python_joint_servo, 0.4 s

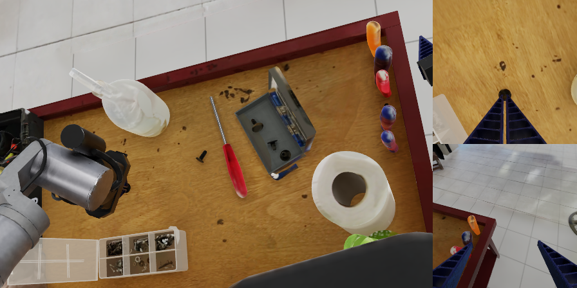R joints -10 -8 -6 -139 -14 86 -92, 439 -220 166, 81 12 -58, 15 -99 0, 103. L joints -81 73 -101 -84 78 53 -6, 434 422 31, 19 28 -94, 82 -57 0, 6. Camera 131 -71 860, 34 30 -89, -24 -89 -39
right.servo_j([-0.174, -0.138, -0.104, -2.418, -0.245, 1.508, -1.608])
right.gripper.move(0.103)
left.servo_j([-1.413, 1.274, -1.768, -1.464, 1.369, 0.926, -0.103])
left.gripper.move(0.006)

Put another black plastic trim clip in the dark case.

left.servo_j([-1.444, 1.303, -1.759, -1.498, 1.380, 0.955, -0.093])
left.gripper.move(0.000)
